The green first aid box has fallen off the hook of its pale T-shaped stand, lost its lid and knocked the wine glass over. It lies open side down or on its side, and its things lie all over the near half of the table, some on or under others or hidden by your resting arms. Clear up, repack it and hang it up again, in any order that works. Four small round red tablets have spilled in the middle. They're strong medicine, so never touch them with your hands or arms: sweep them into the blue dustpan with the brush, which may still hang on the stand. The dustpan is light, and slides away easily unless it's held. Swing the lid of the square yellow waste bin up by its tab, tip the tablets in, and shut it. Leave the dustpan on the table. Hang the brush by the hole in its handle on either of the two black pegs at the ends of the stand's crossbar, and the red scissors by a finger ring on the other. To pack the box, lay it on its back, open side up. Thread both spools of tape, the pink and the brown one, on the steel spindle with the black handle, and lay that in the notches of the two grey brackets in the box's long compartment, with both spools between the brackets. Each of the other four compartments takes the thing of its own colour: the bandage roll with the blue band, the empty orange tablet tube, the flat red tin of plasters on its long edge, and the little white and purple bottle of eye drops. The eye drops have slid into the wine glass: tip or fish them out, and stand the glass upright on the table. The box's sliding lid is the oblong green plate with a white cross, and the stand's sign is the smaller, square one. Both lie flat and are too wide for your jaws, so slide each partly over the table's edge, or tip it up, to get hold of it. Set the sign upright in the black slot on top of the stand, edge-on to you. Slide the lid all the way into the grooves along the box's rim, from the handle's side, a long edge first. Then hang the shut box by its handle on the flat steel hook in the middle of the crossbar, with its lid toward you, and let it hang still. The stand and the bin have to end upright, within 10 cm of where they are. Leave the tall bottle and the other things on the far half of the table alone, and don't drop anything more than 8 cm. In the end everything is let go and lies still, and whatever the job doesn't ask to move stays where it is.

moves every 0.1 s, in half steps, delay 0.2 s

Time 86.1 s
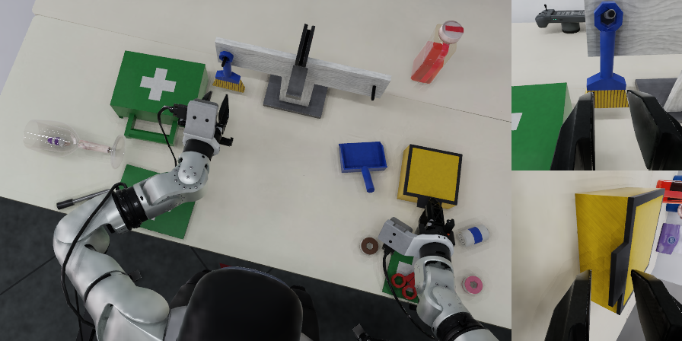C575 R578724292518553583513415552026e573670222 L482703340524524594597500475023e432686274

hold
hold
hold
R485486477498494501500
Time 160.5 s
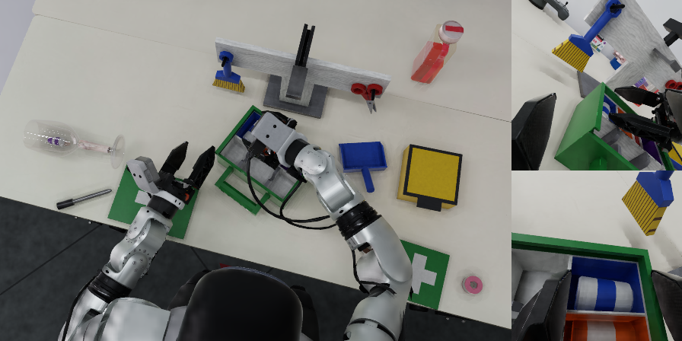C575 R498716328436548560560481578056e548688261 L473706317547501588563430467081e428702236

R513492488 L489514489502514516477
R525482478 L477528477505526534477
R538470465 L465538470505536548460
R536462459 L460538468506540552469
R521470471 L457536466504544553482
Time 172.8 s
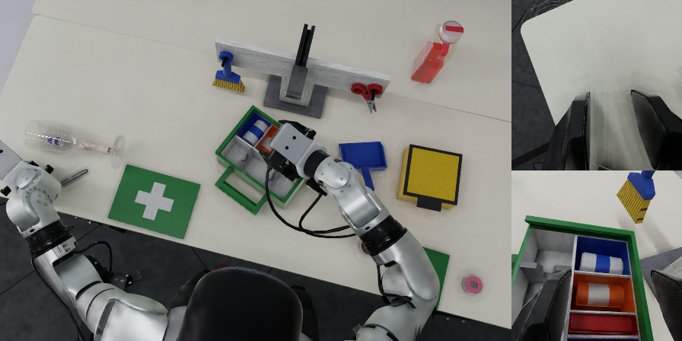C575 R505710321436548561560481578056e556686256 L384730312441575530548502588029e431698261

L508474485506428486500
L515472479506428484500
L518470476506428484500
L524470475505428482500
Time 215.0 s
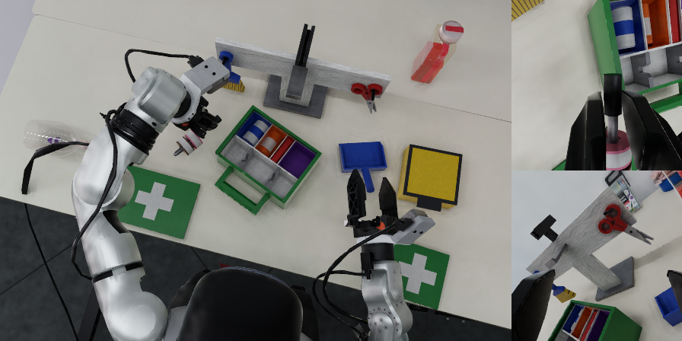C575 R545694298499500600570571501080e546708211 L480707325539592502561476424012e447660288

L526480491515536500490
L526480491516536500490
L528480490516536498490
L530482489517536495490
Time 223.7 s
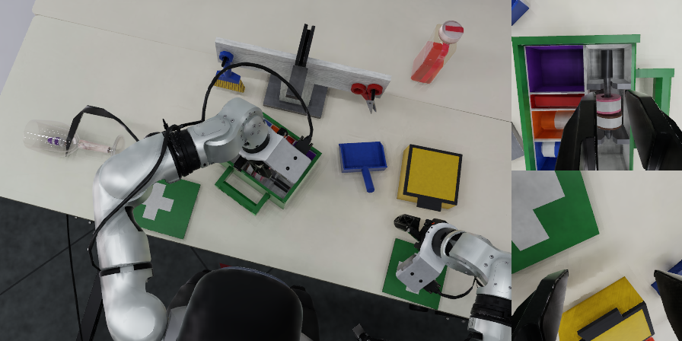C575 R570723278484596524416474548061e573676228 L507711305529594480441501420020e455661290

R541506482484472465500
R537502490487474468500
R527500492492486479500
R518498497497494488500e501488504
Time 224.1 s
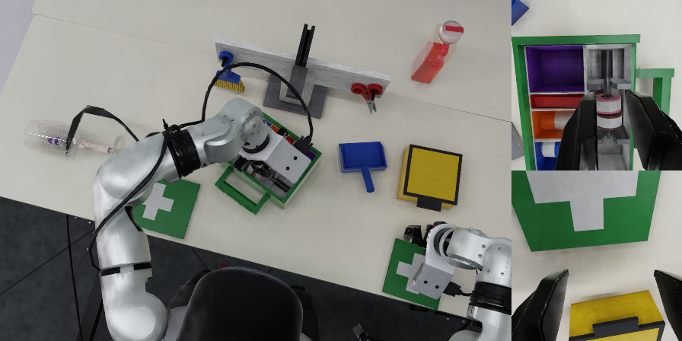C575 R575724275500599513406495533061e572675231 L507711305529594480441501420020e455661290

R509494504e502486499
R510492506
R506494507
R508492508
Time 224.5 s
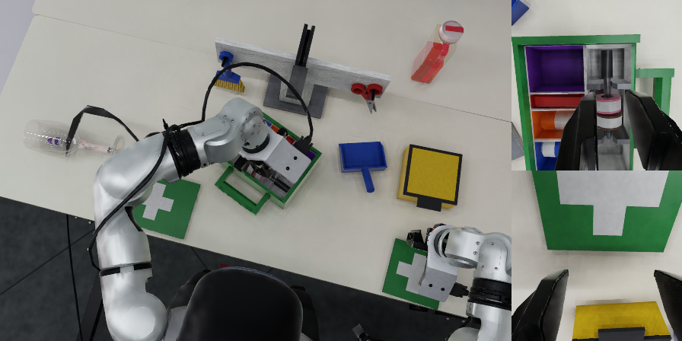C575 R576725274501599511405498530061e572674232 L507711305529594480441501420020e455661290

R508492506
R505494505
R501496504
hold
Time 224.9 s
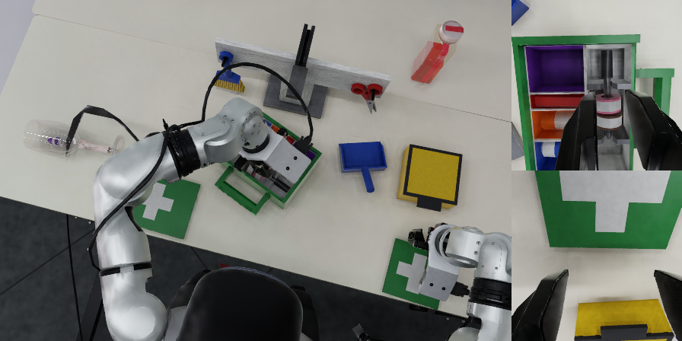C575 R577724275502599512405499531061e572674232 L507711305529594480441501420020e455661290

hold
hold
hold
R502516506
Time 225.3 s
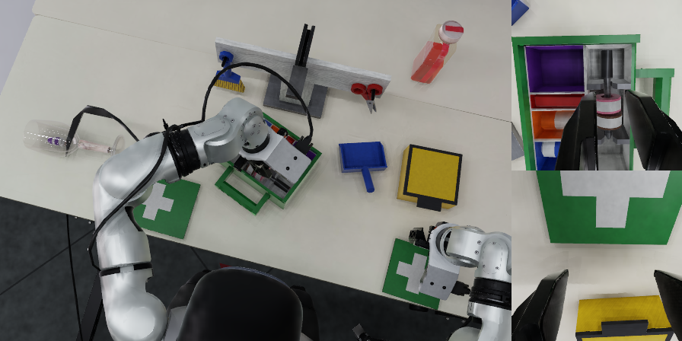C575 R577724275503599513405499531061e572674232 L507711305529594480441501420020e455661290

R504532513
R507542517
R509540516
R508532508e498498509
R505524503e502490501
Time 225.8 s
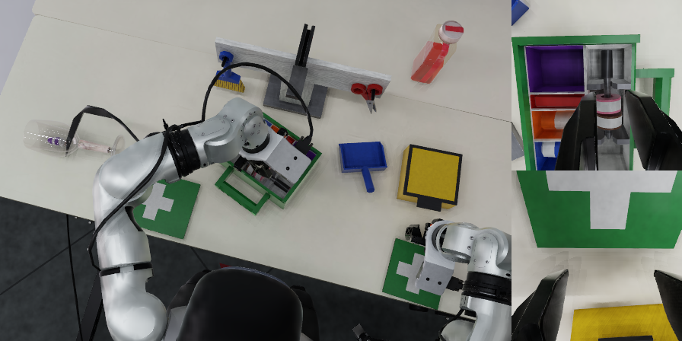C575 R577730278501599512405497531061e572677234 L507711305529594480441501420020e455661290

R500518492
R489516484
R488508478
R486508473
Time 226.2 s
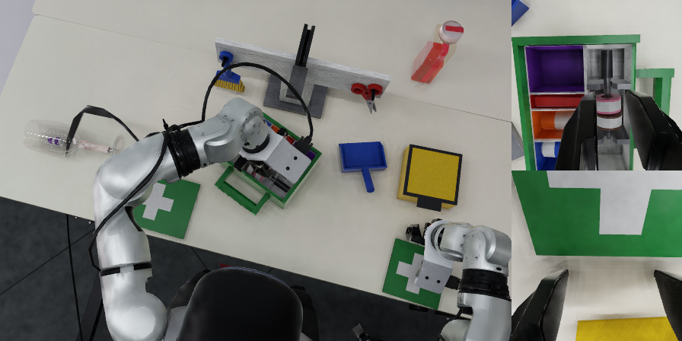C575 R578732278504599514405499532060e572676234 L507711305529594480441501420020e455661290

R483508467
R482508466
R480508466
R481508468
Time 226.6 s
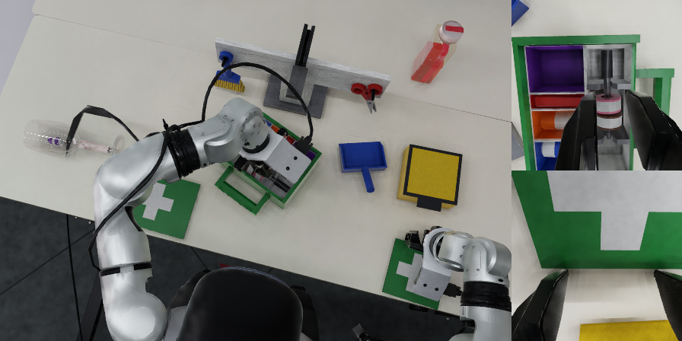C575 R577732274504599515405499533060e572675229 L507711305529594480441501420020e455661290

R483508476
R485508477
R485508475
R484508473
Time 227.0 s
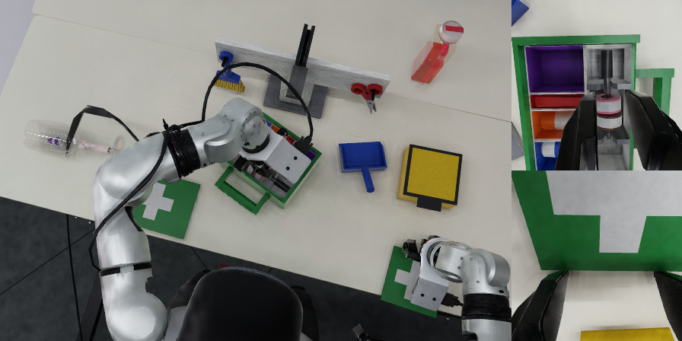C575 R576732271505599515405499532060e573674226 L507711305529594480441501420020e455661290

R484508473
R487506475
R487506477e501484489
R489506482e500488494
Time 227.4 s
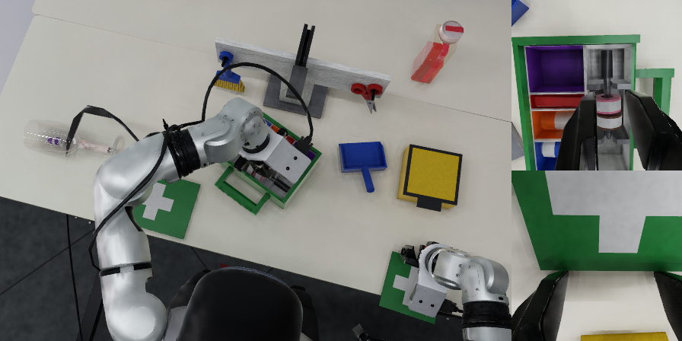C575 R575732268504599515405499532060e573672223 L507711305529594480441501420020e455661290

R490506488
R490506494
R490506493
R492506492
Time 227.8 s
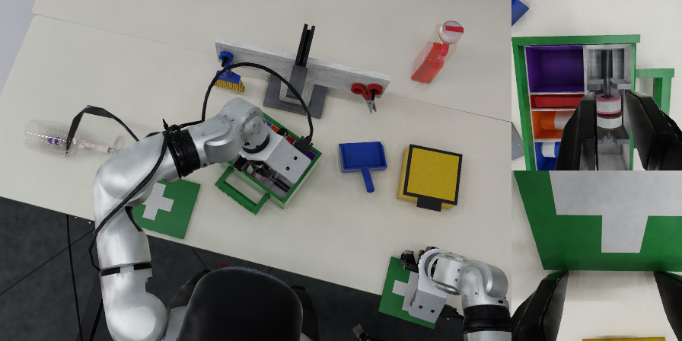C575 R575732266505599514405500532060e573671222 L507711305529594480441501420020e455661290

R492506492
R492506494
R492506494
R495486497
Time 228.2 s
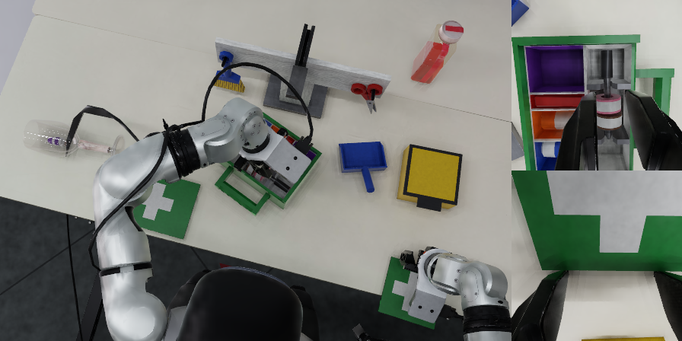C575 R575732266504599514405500532060e573670222 L507711305529594480441501420020e455661290

R496466499
R489458484496506516495
R485458469495512528495
R473466454493518543480
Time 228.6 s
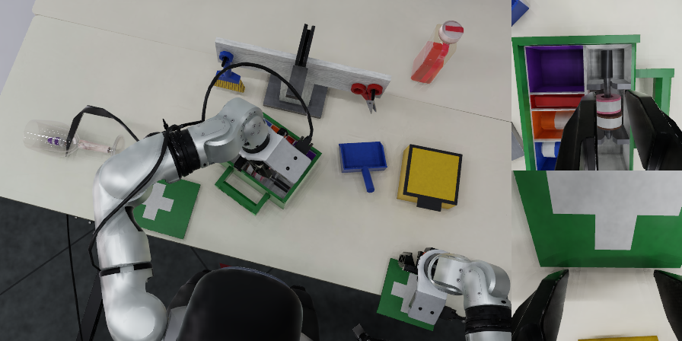C575 R573729265501599511405497532058e573668221 L507711305529594480441501420020e455661290

R468470451493520550482
R461476451494524552476
R461480451492526552484
R464486452491530550491
